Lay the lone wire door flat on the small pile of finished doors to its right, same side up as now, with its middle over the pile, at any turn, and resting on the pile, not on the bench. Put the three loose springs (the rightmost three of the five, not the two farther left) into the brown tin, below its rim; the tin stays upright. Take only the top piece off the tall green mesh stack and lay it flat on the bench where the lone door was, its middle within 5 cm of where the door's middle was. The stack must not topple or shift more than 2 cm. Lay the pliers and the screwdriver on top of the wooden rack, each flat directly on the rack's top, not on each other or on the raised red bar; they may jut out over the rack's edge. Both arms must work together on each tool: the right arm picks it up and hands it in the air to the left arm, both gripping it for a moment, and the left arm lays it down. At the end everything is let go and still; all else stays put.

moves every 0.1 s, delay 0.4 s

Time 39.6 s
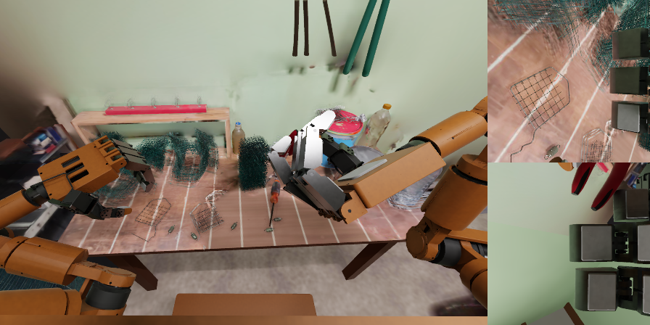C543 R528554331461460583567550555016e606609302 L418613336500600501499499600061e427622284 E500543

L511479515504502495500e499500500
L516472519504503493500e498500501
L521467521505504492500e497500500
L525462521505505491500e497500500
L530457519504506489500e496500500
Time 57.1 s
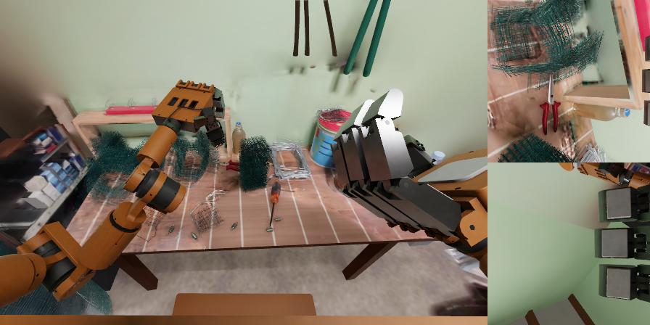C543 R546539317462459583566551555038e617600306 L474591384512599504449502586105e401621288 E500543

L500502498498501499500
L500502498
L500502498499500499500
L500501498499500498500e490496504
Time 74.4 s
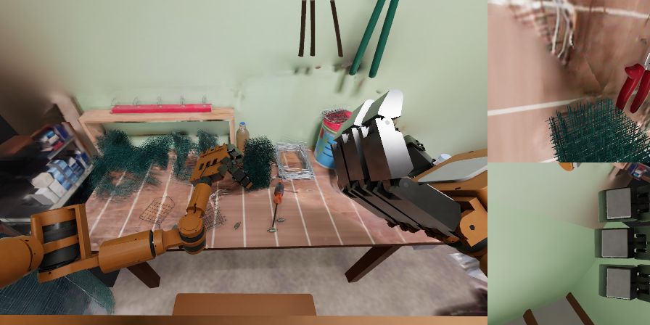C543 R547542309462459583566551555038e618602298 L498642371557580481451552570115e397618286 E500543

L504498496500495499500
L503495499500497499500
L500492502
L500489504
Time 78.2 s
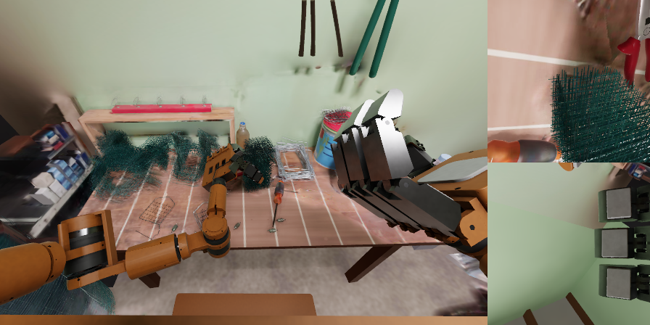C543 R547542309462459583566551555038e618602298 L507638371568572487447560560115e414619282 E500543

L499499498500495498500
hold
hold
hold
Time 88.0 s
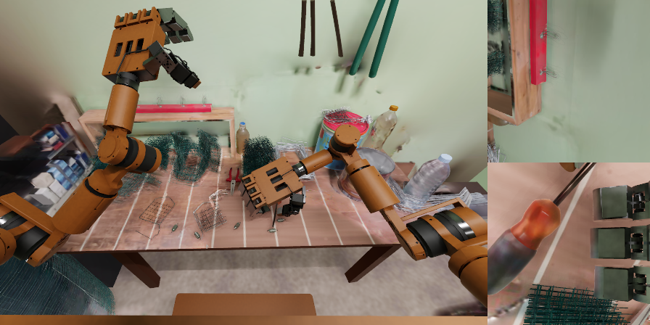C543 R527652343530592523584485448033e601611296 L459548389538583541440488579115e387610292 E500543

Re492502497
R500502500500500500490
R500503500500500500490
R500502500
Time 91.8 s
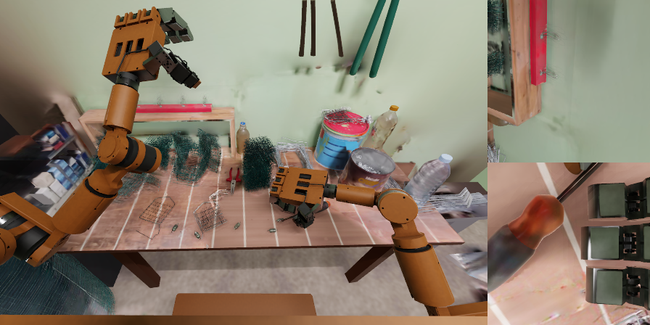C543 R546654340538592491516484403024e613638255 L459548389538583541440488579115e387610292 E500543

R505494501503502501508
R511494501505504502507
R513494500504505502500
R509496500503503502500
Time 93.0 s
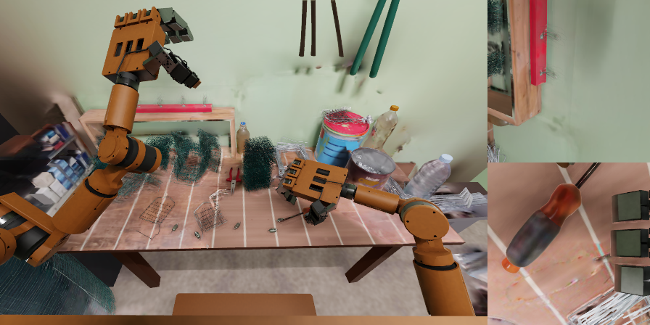C543 R553645340532595498506496400057e616639247 L459548389538583541440488579115e387610292 E500543

R506499500502503501500
R506499500502502501500
R506499500502502501500
R504499500e496501492
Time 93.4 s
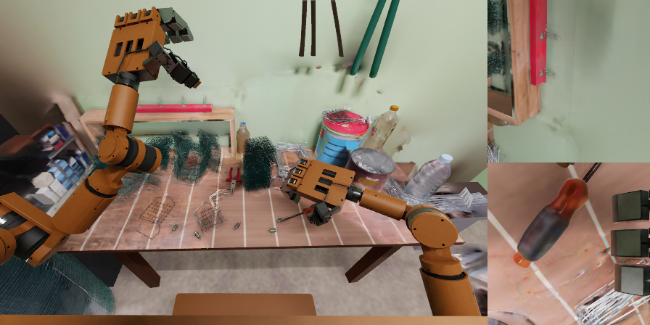C543 R556644340530595501503500400057e617640242 L459548389538583541440488579115e387610292 E500543

R503500500501501501500
R503499500502502502500
R503499500
R503499500501501500500
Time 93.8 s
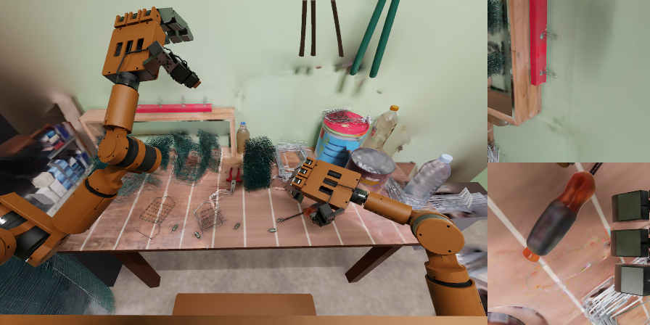C543 R559644341529596503499503400057e618640239 L459548389538583541440488579115e387610292 E500543

R503499500501501500500
R503500500501501501500
R503500500
R502499500501501501500
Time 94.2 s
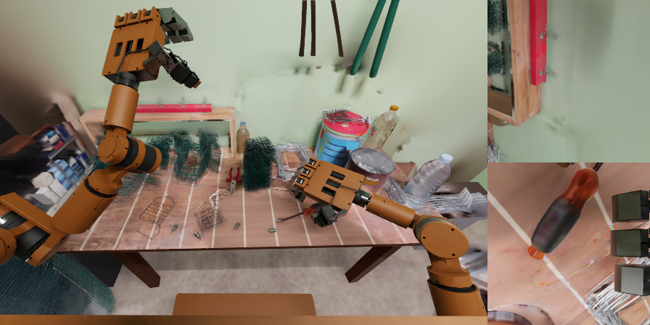C543 R560644340528596504497505400057e617640236 L459548389538583541440488579115e387610292 E500543

R502499500
R502500499501502500500
R502499500e495501495
R503499500
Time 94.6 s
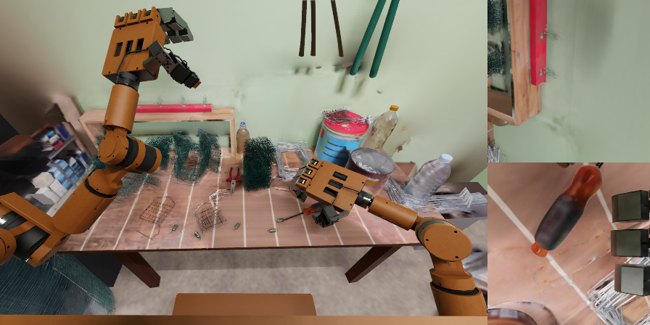C543 R561644341527596505496506400057e617640234 L459548389538583541440488579115e387610292 E500543

R502499500501501501500
R502500500
R502500499
R502499500501501501500
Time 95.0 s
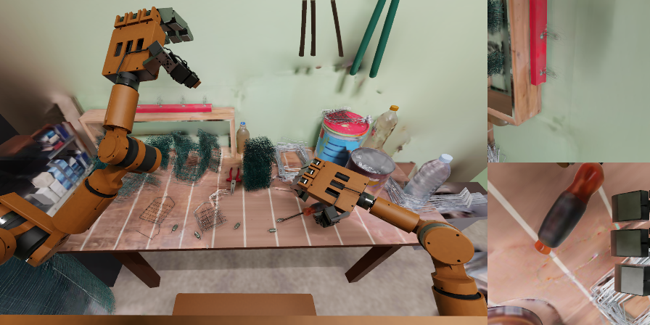C543 R562643341527596506494508400057e617641232 L459548389538583541440488579115e387610292 E500543

hold
hold
hold
hold
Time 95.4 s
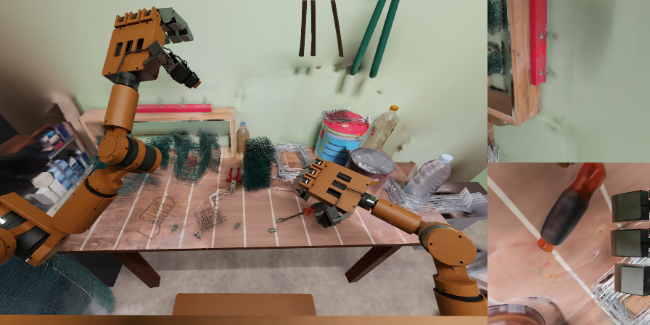C543 R563643341526596507493509401057e617641231 L459548389538583541440488579115e387610292 E500543

R502504504500499499500
R503508508500497499500
R504508510
R504508509500498500500
R502509506
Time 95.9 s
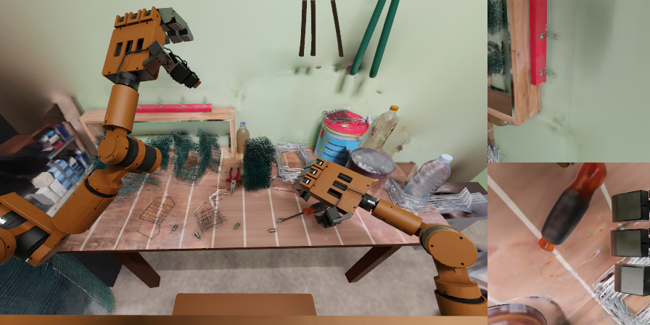C543 R563644341526596507493509401057e617640231 L459548389538583541440488579115e387610292 E500543

R501509503
R501509502
R500508502
R500505501
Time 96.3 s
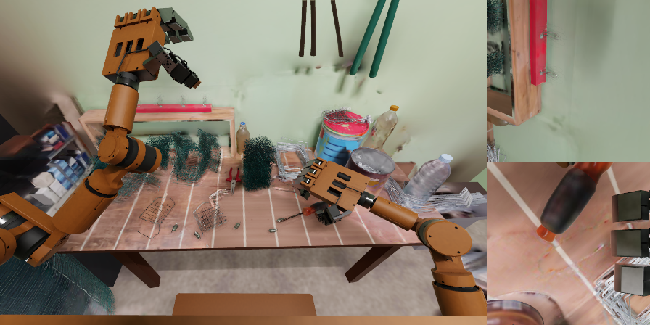C543 R566647345526596508495510401057e619640233 L459548389538583541440488579115e387610292 E500543

R500503500500500501489
R500502500500500501489
R500501499500500500471
R500500500500500500469
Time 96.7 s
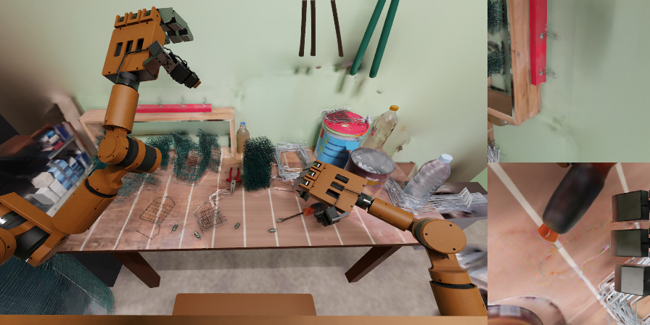C543 R566651346527596508496510401057e620640233 L459548389538583541440488579115e387610292 E500543

hold
hold
hold
hold
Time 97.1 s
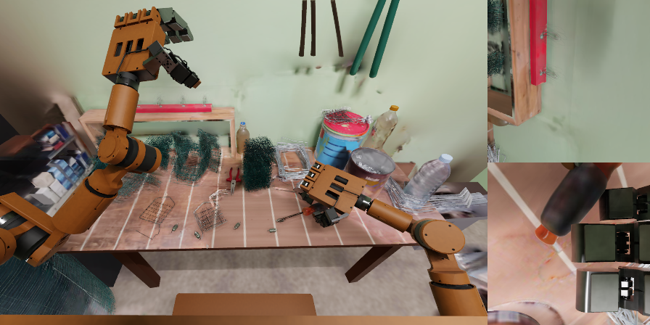C543 R565652346526596508496510401015e620640233 L459548389538583541440488579115e387610292 E500543

hold
hold
hold
hold
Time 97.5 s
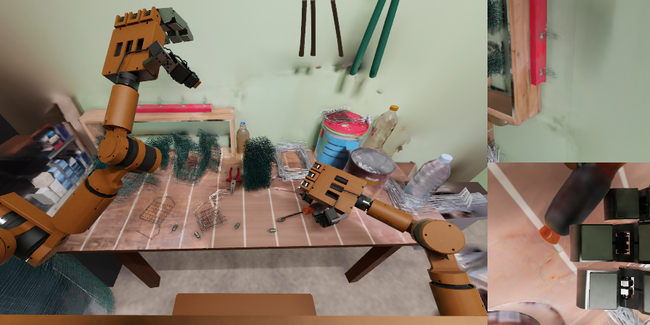C543 R566652346526596508496510401015e620640233 L459548389538583541440488579115e387610292 E500543

hold
R500493500
R500487500
R500486500
R500486500
R501486501
R501492501
R500498500
hold
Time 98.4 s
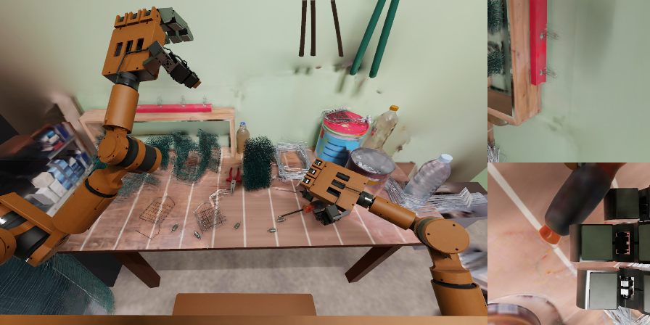C543 R565647345525596508496509401015e620640234 L459548389538583541440488579115e387610292 E500543

hold
R499498501e500500502
R494493504501501503500e498500503
R488487508502502506500e495501504
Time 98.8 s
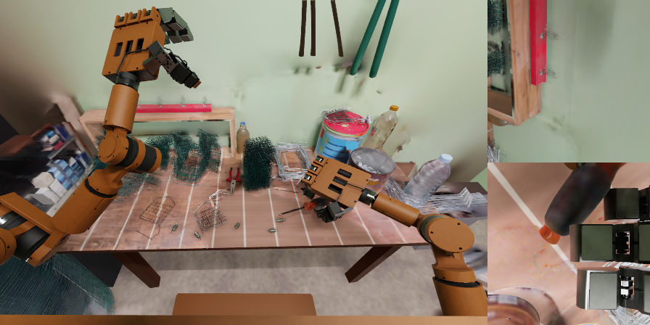C543 R565644346525596508496510401015e620640236 L459548389538583541440488579115e387610292 E500543

R482481512502503509500e493501506
R477475515503503513500e491501507
R474468518504504516500e489501508
R472462519503505518500e486501510
R471457520503505520500e484501511
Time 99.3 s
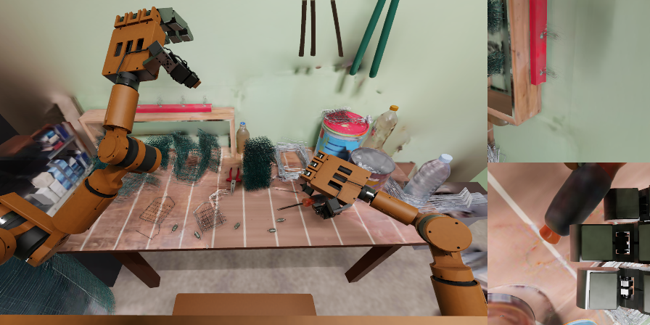C543 R563641348520597509493511401015e619640237 L459548389538583541440488579115e387610292 E500543

R471452520504505522500e483501512
R472448520503505524500e483500512
R474444519503505526500e481499513
R478443518503505526500e480499513
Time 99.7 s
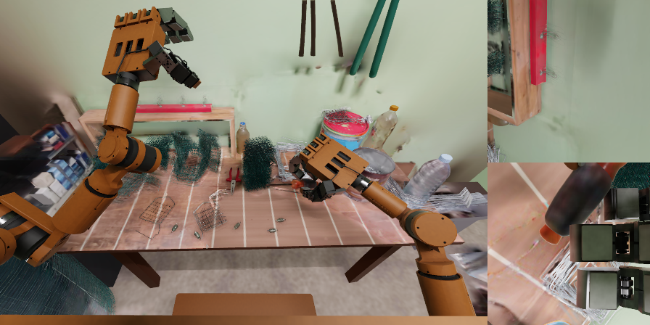C543 R551627356496599513484512402015e614640240 L459548389538583541440488579115e387610292 E500543

R481442516502505528500e479498514
R485443514501505529500e479497513
R488444512500504529500e478496514
R492447510500504529500e478496514
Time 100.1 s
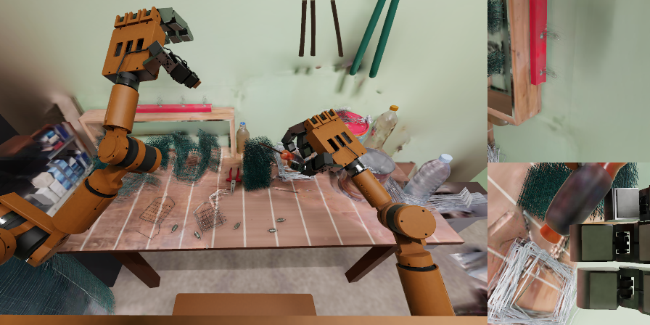C543 R540604364462590519472509404015e606641246 L459548389538583541440488579115e387610292 E500543

R496452509500505528500e476495512
R499457508499505527500e477494512
R501461506498503527500e479493512
R502467504498503526500e480493511
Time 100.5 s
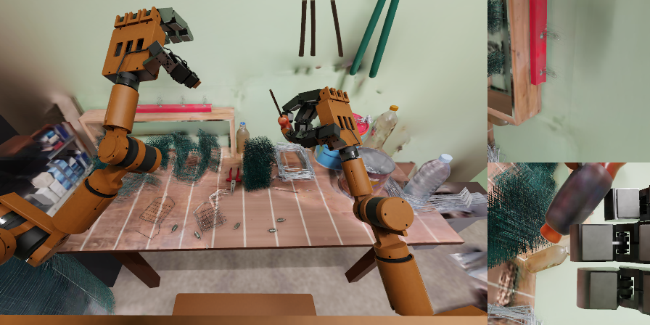C543 R534580370428565523465495406015e598639251 L459548389538583541440488579115e387610292 E500543

R504473503497503525500e480493510
R504478501497503523500e481493509
R504482500497503521500e483492508
R503487499497502520500e484493508
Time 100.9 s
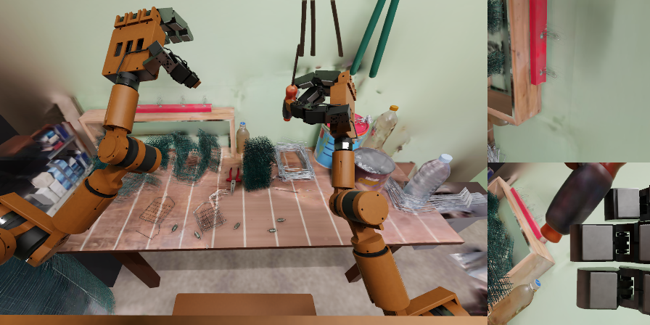C543 R534562373410532528464479409015e588637257 L459548389538583541440488579115e387610292 E500543

R503490499497502518500e486493507
R502493499497502515500e487493506
R501496498497502513500e488494505
R501498497498502511500e490495504
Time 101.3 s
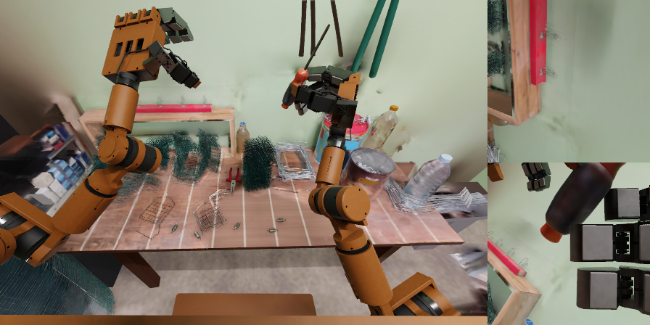C543 R536554374405502531470463412015e580634260 L459548389538583541440488579115e387610292 E500543

R501498497498501509500e493496503
R501499499498501506500e495497502
R500500499499501503500e497498501
Re499499500
